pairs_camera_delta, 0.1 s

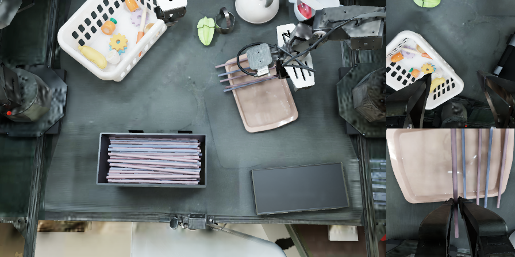R 218 -135 781, -10 24 97, -22 -95 21, 4. L -54 -243 623, 3 20 98, 26 94 -20, 61. Camera 838, -3 -21 -98

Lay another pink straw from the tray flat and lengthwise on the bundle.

R: position x=-27 y=+10 z=-50 rotation rx=-0.5 ry=+0.3 rz=+1.6 grip=-4 | L: rotation rx=+0.1 ry=-0.1 rz=+0.0 grip=-1
